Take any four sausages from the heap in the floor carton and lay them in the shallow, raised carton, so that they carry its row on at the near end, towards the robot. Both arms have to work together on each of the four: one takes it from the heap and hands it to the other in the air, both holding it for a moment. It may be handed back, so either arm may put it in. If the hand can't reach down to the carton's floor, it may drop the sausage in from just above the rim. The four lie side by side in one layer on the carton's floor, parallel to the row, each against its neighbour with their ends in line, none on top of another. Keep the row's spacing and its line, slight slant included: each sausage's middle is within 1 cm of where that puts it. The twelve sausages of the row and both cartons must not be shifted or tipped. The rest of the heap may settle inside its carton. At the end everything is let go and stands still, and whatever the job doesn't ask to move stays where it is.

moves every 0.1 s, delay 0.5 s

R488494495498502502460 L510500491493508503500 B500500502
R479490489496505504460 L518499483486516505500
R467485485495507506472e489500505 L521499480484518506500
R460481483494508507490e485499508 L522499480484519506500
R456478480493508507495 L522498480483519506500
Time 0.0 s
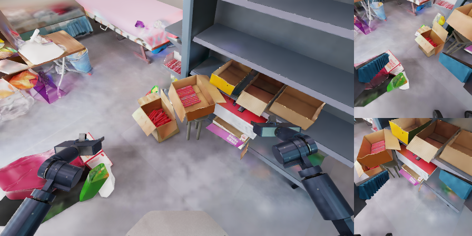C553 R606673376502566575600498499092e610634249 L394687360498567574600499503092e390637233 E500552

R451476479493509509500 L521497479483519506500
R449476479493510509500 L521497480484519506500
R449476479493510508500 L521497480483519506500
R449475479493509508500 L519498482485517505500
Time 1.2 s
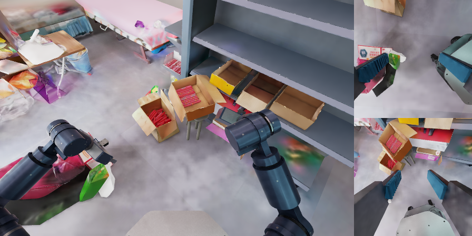C553 R548644353499584554587527459047e568623262 L419687337512598517578501437092e377627265 E500552

R452476480493508508500e501472536
R458479482494507506500
R462481485494506506500
R466483487495506506500e501471525
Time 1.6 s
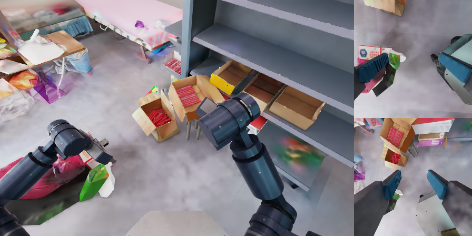C553 R526633344494589544576533443047e559612270 L419687336512598517578501437092e377627265 E500552

R471485488496505505500
R477489491496504503500
R480491492496503503500e500478514
R490495496
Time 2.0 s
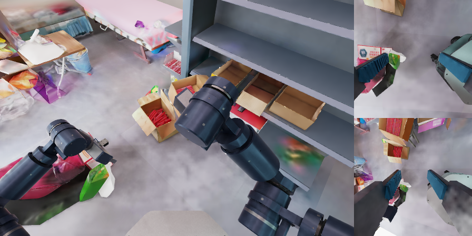C553 R510624337490592538565535433047e557602280 L419687337512598517578501437092e377627265 E500552

hold
R501502500
R501502500
R501502500
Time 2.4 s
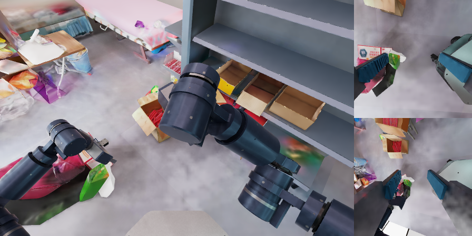C553 R497618332486593533558535426047e556592287 L419687337512598517578501437092e377627265 E500552

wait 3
R500508500e500508500 L500507500e499507500
R500515500e500515500 L500514500e499514500
R500518500e500519500 L500518500e500518500
R500518500e500518500 L500518500e500518500
R500518500e500518500 L500518499e500518499
R500518500e500518500 L500518500e500518500
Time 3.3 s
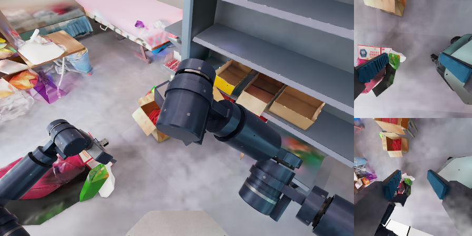C553 R496618331485594532557535425047e556590289 L419687337512598517578501437092e377628265 E500552

R500518500e500518500 L500518500e500518500
R500518500e500519500 L500518500e500518500
R500518500e500518500 L500518500e500518500
R500518500e500518500 L500518500e500518500
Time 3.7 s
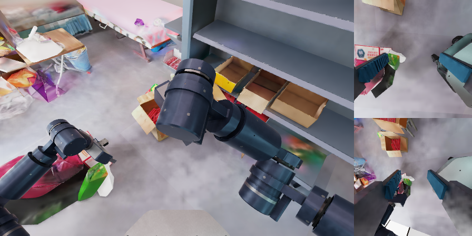C553 R494618328485594532558534426047e555590287 L417688333512598517578501438092e375628261 E500552

R500518500e500518500 L500518500e500518500
R500518500e500518500 L500518500e500518500
R500518500e500519500 L500518500e500518500
R500518500e500518500 L500518500e500518500
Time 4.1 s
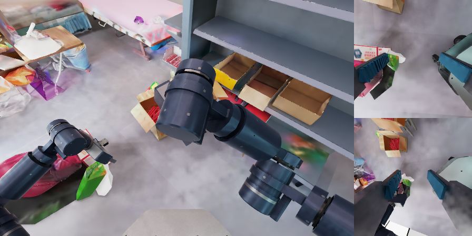C553 R495617329486594532556534425047e555589286 L418687335513598516577501437092e375627264 E500552

R500518500e500518500 L500518500e500518499
R500518500e500518500 L500518500e500518500
R500518500e500518500 L499518500e499518500
R500518500e500518500 L500518500e500518500
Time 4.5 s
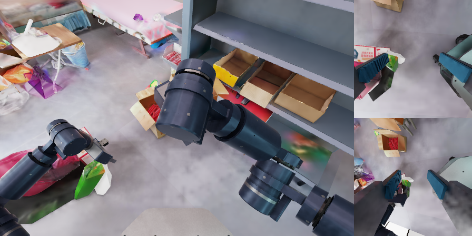C554 R498620328486594532556534425047e558592286 L421690335513598516577501437092e378630264 E500552

R500518500e500518500 L500518500e500518500
R500518500e500518500 L500518500e500518500
R500518500e500518500 L500518500e500518500
R500518500e500518500 L500518500e500518500
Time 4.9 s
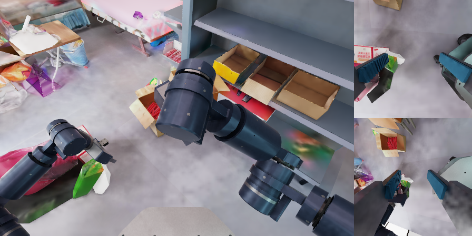C553 R497619334485594532557534425047e557591292 L419689340512598517578501437092e377629268 E500552

R500518500e500518500 L500518500e500518500
R500518500e500518500 L500518500e500518500
R500518500e500518500 L500518500e500518500
R500518500e500518500 L500518500e500518500
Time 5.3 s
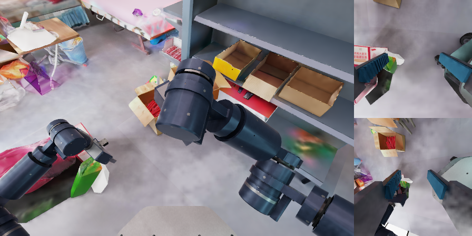C553 R498620327485594532557534425047e558592285 L421690333512598516578501437092e379630262 E500552

R500518500e500518500 L500518500e500518500
R500518500e500518500 L500518500e500518500
R500518500e500518500 L500518500e500518500
R500518500e500519500 L500518500e500518500
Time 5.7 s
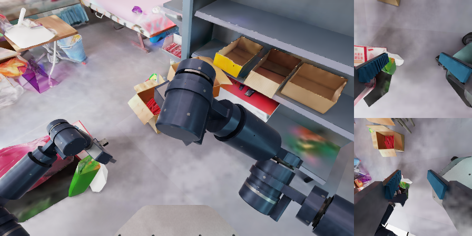C553 R493618328485594532556534425047e554590285 L416687334512598516577501437092e374627263 E500552

R500518500e500518500 L500518500e500518500
R500518500e500518500 L500519500e500518500
R500518500e500518500 L500518500e500518500
R500518500e500518500 L500518500e500518500
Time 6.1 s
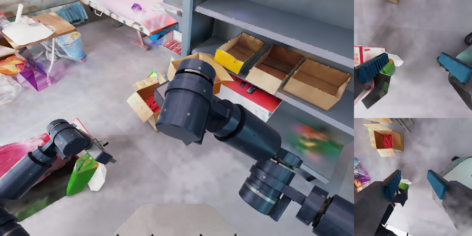C553 R496618330485594532556534425047e556590288 L419688336513598516577501437092e376628265 E500552

R500518500e500518500 L500518500e500518500
R500518500e500518500 L500518500e500518500
R500518500e500518500 L500518500e500518500
R500518500e500518500 L500518500e500518500
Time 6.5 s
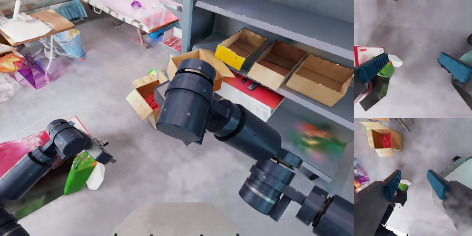C553 R495619329485594532557534426047e556591288 L418689335512598517578501438092e376629263 E500552

R500518500e500518500 L500518500e500518500
R500518500e500518500 L500518500e500518500
R500518500e500518500 L500518500e500518500
R500518500e500518500 L500518500e500518500
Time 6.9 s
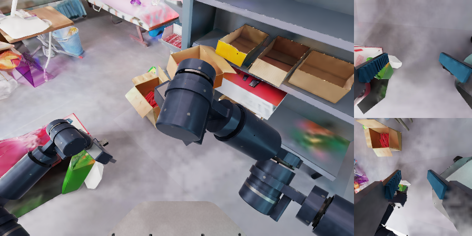C553 R495619328485594532557534425047e556591286 L418689334512598517578501437092e376629262 E500552

R500518500e500518500 L500518500e500518500
R500518500e500518500 L500518500e500518500
R500518500e500518500 L500518500e500518500
R500518500e500518500 L500518500e500518500
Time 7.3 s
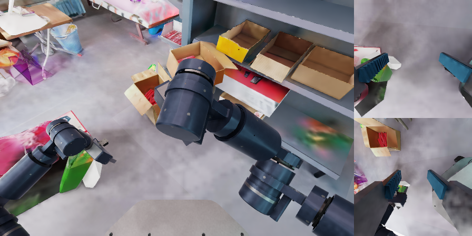C553 R497617328485594532557534425047e558589286 L420687335513598517578501437092e378627263 E500552

R500518500e500518500 L500518500e500518500
R500518500e500518500 L500518500e500518500
R500518500e500518500 L500518500e500518500
R500512500e500512500 L500512500e500512500
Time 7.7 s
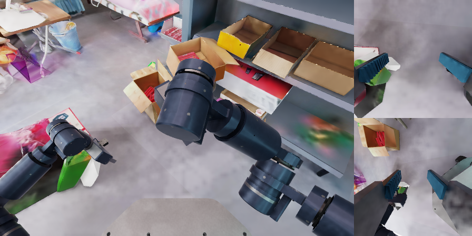C554 R496620326485594532556534425047e556592284 L419689333513598516577501437092e376630262 E500552

R500506500e500507500 L500506500e500506500
R500503500e500503500 L500503500e500503500
R500503500e500504501 L500503500e500504500
R500503500e500504501 L500503500e499505501
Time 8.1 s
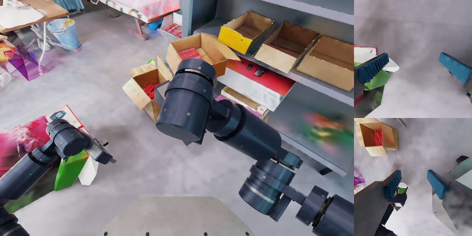C553 R496619329485594532557534425047e557590287 L419688335512598517578501437092e377628263 E500552

R500503500e500504501 L500503500e499505501
R500503500e500504500 L500504500e500505500
R500503500e500503500 L500502500e500503500
R500503500e500503500 L500502500e499504500
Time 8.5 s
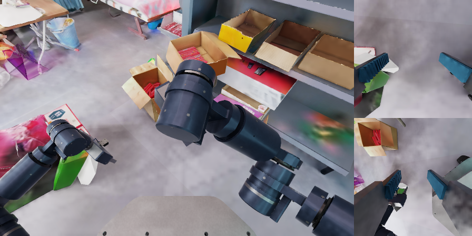C553 R497619325486594532556534425047e557591283 L420689332513598516577501437092e377629260 E500552

R500503500e500503501 L500503500e499504501
R500503500e500504501 L500503500e499505501
R500503500e499504501 L500503500e499506501
R500503500e500504501 L500504500e500505500
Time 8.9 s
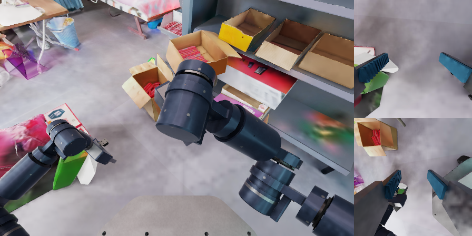C553 R498622326486594532555534424047e558594283 L421692334513598516577501436092e378632263 E500552

R500502500e500503500 L500502500e500503500
R500503500e500503500 L500502500e499504501
R500503500e500504501 L500503500e499505501
R500503500e500504501 L500503500e499506501
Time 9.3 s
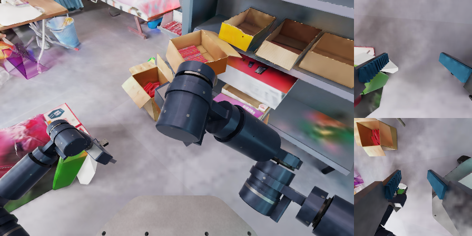C553 R498623326486594532555534424047e558595283 L421692334513598516577501436092e378632263 E500552

R500503500e500504500 L500504500e500505500
Re500502500 Le500502500
Re500501500 Le499502501
Re500501500 Le499501501
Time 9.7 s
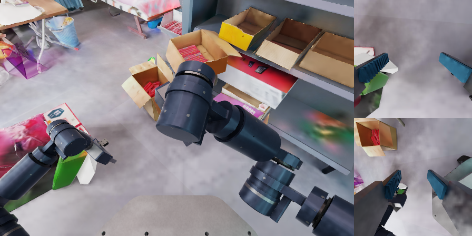C553 R498623326486594532555534424047e558595283 L421692334513598516577501436092e378632263 E500552

Re500501501 Le500502501
Re500501501 Le500502501
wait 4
B505501499
B510501498
B515502497
B519502496
B520503496
B520503496
B520503495
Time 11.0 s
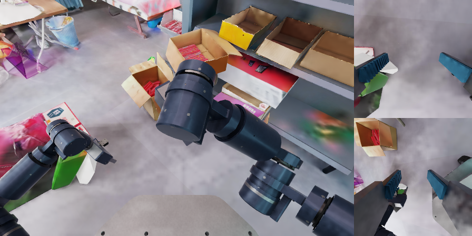C553 R497617332486594532557534425047e557589290 L420686338513598517578501437092e377626267 E500552

B520503495
B520503495
B520504495
B520504495
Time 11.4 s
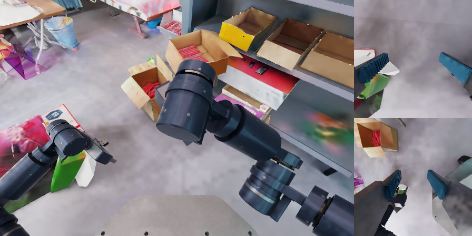C553 R495616330486594532556534425047e555588287 L418685336513598517577501437092e375625265 E500552

B520504495
B521504495
B521504495
B521503495
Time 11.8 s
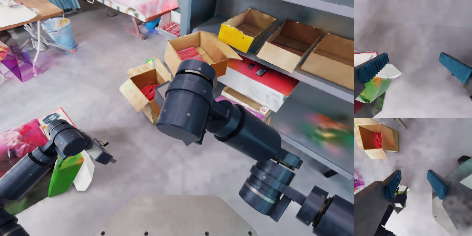C554 R495619329486594532556534425047e555591287 L417688336513598517577501437092e375628264 E500552

B520503495
B520503495
B520504495
B520504495
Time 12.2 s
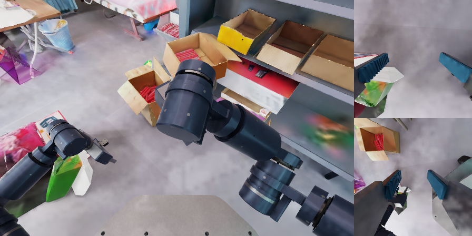C554 R501617328486594532556534425047e561588285 L424686334513598517577501437092e381626263 E500552

B520504495
B520504495
B520503495
B520503495
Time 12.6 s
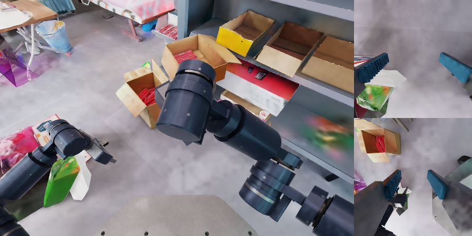C553 R494616329486594532557534425047e554588287 L417685335513598517578501437092e374625263 E500552

B520503495
B520504495
B520504495
B521504495
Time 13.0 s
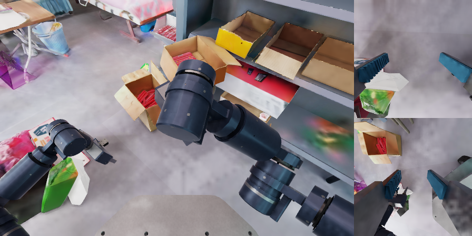C553 R495615333486594532557534425047e556587290 L418684339513598517578501437092e376625267 E500552

B521504495
B521504496
B520504495
B520503495
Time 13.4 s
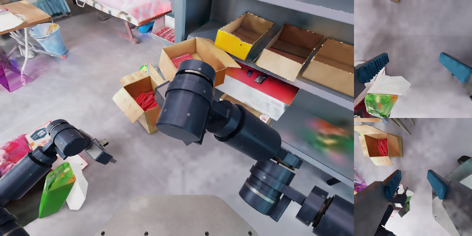C553 R497617329486594532556534425047e557589287 L420686336513598517577501437092e377627265 E500552

B520503495
B520503495
B520503495
B520504495
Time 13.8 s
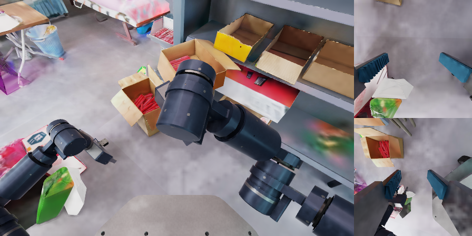C553 R495616330486594532557534425047e555588288 L418685336513598517578501437092e375626264 E500552

B520504495
B520504495
B520504495
B520504495
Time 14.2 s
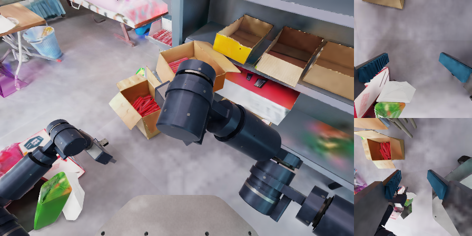C554 R496619329486594532556534425047e556591287 L419688336513598517578501437092e376628264 E500552

B520504495
B520503496
B520503495
B520503495
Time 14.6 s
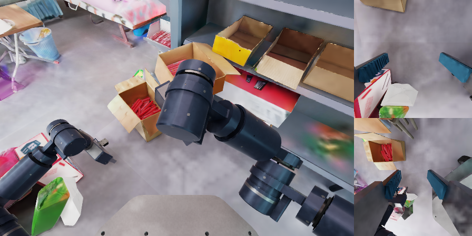C553 R492618327486594532557534425047e552589285 L415687333513598517578501437092e372627262 E500552

B520503495
B520504495
B520504495
B521504495
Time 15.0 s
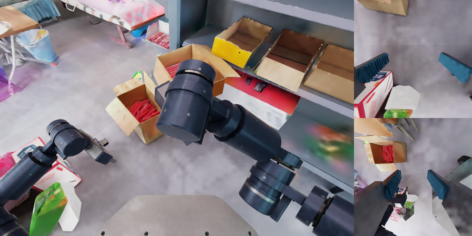C553 R499619328485594532557534425047e560591286 L422688333513598517578501437092e380628262 E500552

B521504496
B521503495
B520503495
B520503495
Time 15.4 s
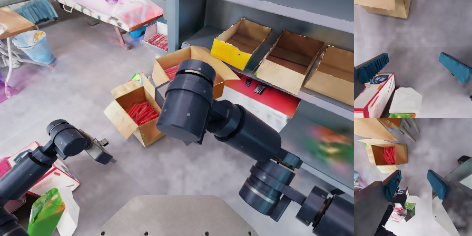C553 R496618329486594532556534425047e556590287 L419687336513598517577501437092e376627264 E500552

B520503495
B520504495
B520504495
B520504495
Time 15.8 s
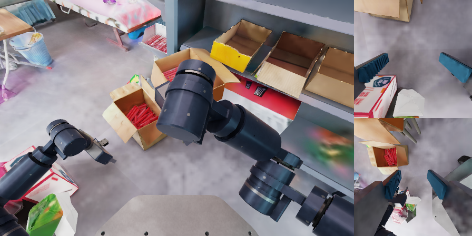C553 R495619326486594532556534425047e555591284 L418689333513598517577501437092e375629261 E500552

B520504495
B520503495
B520503495
B520503495
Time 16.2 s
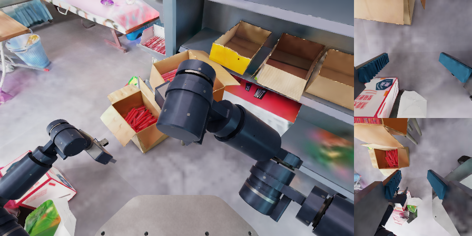C553 R498616330485594532557534425047e558588288 L420685336513598517578501437092e378626264 E500552

B520503495
B520503495
B520503495
B520503495
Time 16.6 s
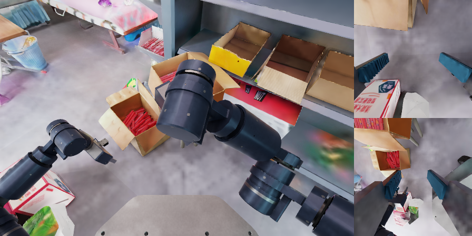C553 R498611330486594532557534425047e559583288 L421681336513598517578501437092e379621264 E500552

B520503495
B520503495
B520503495
B520503495
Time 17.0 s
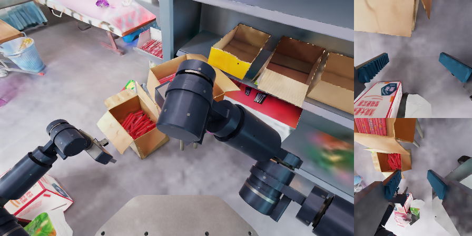C553 R497616331486594532557534425047e557587289 L420685337513598517578501437092e377625266 E500552

B520503496
B521503495
B521503495
B521503495
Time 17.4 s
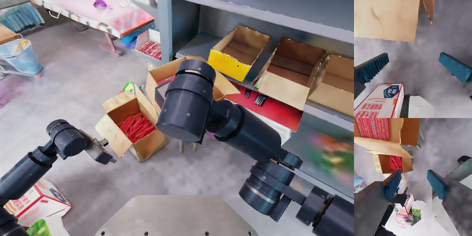C553 R495619328486594532557534425047e555591285 L417688334513598517578501437092e375629262 E500552

B520502495
B520502495
B520502495
B520502495
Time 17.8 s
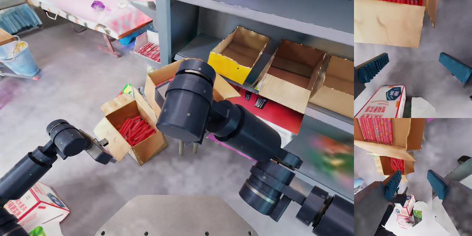C553 R496618333486594532556534425047e556590291 L419687340513598517578501437092e376628268 E500552

B520502495
B520502495
B520501495
B521501496
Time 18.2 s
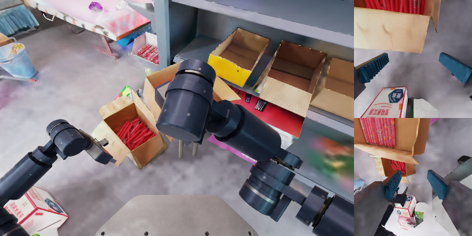C554 R498618329486594532557534425047e558590286 L420687335513598517578501437092e378627263 E500552

B521501496
B521501495
B521501495
B520501495
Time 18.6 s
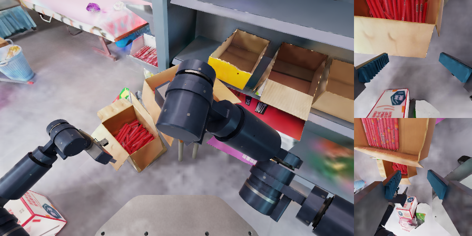C553 R494618331485594532557534425047e554590289 L417687336513598517578501437092e374627265 E500552

B520501495
B520501495
B520501495
B521501495
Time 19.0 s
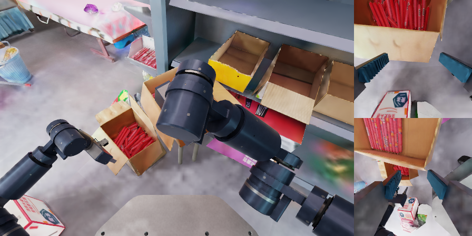C553 R495619330486594532556534425047e555590287 L418688336513598517578501437092e375628265 E500552

B521501495
B521501495
B521501495
B520501495
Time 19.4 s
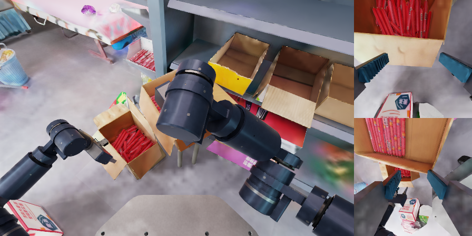C553 R494618330486594532557534425047e554590287 L416687336513598517578501437092e374627264 E500552

B520501495
B520501495
B520501495
B521501495
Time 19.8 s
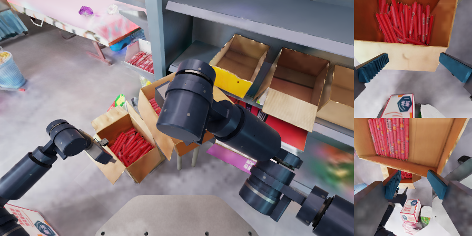C553 R494614333486594532556534425047e554586290 L417683339513598517577501437092e374623268 E500552

B521501495
B521501495
B521501495
B520501495
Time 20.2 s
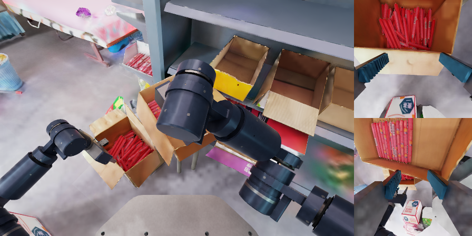C553 R498616325486594532556534425047e558588283 L421685331513598517578501437092e378625260 E500552

B520501495
B520501495
B520501495
B521501495
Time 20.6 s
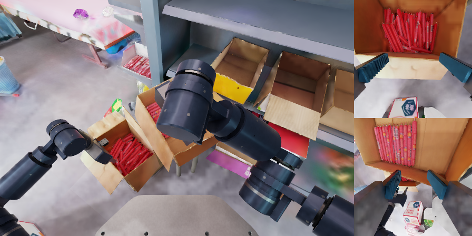C553 R497618330486594532556534425047e557590288 L420687337513598517577501437092e377627265 E500552

B521501495
B521501495
B521501495
B520501495
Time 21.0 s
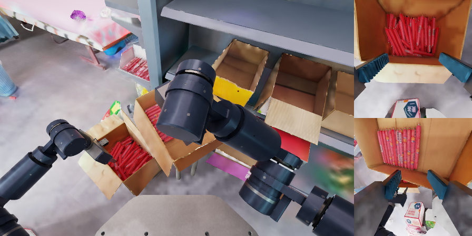C553 R494621329486594532556534425047e554592287 L416690336513598517577501437092e374630264 E500552

B520501495
B520501495
B521501496
B521501496
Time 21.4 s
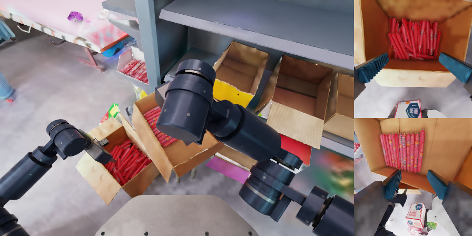C553 R499617329486594532557534425047e559589287 L421687335513598517578501437092e379627264 E500552

B521501495
B516501496
B510500497
B506500499
